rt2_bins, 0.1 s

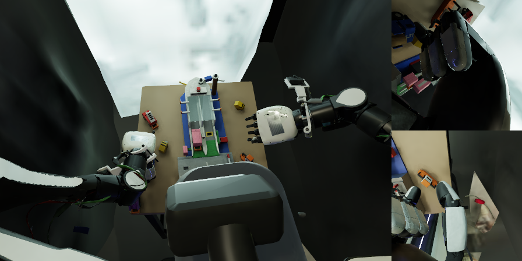R 367 -182 125, -25 0 -97, 5 -100 -1, 27, tips 43 100 66, 46 47 72, 22 75 5, 35 74 -9, 46 75 -28. L 337 173 26, 1 -50 -87, 100 6 -2, 57, tips 37 -115 75, 39 -32 78, 22 -73 14, 35 -74 -2, 50 -73 -16. Camera 22 43 765, 51 -3 -86, -4 -100 1

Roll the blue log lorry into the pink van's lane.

0 128 128 128 128 128 128 170 128 128 128 128 128 128 128 128 128 128 128 128 128 128 128 128 128 128 128 128 128 200 128 128 128 128 128 128 128 128 128 128 128 128 128 128 128
